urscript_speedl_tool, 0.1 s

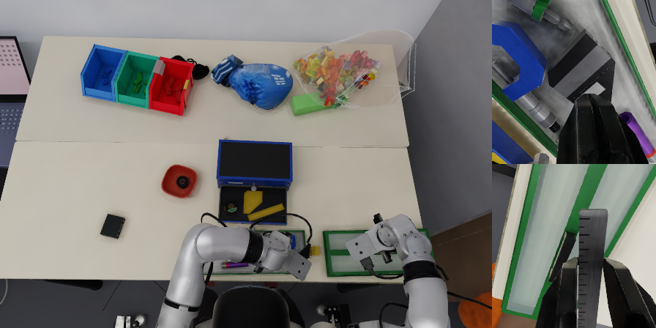R 325 911 160, 0 100 2, -39 -2 92, 16. L 80 969 133, 1 100 0, -50 1 -86, 0. Camera 1018, 2 93 37, 100 -2 0

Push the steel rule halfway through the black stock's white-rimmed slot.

speedl(in_tool([0.000, 0.000, 0.000, 0.00, 0.00, 0.00]), a=5) # right
rq_move(255) # right
speedl(in_tool([0.002, 0.001, 0.026, 0.00, 0.00, 0.00]), a=5) # left
rq_move(255) # left
